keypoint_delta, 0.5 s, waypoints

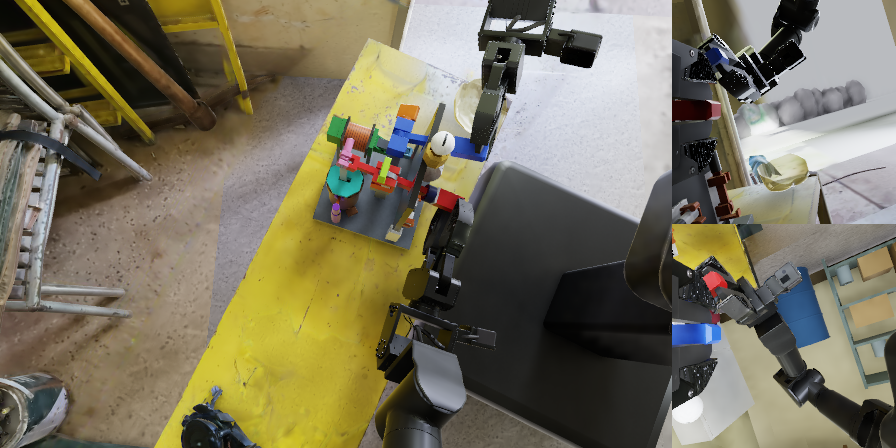R 215 674 251, -31 0 -95, -29 -95 10, 18. L 190 742 174, 33 0 95, -26 96 9, 18. Camera 913, 0 98 20, 100 0 0

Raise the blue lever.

R492484504497482501503518499 L493515502500484499496520501
